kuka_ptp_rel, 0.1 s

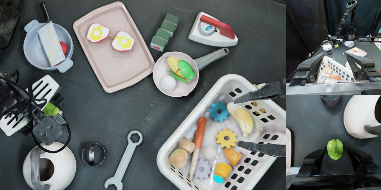R joints -37 0 47 6 27 -15, 175 -210 22, 12 23 -96, 90 -44 0, 61. L joints 8 -50 71 -33 -19 35, 83 179 251, 31 -95 -10, -95 -30 -8, 62. Camera 161 27 756, -14 -4 -99, -30 95 0

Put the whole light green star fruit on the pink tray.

R: PTP_REL {A1 -0.08, A2 0.06, A3 -0.09, A4 0.02, A5 0.03, A6 -0.07}
R: GRIP(62.2)
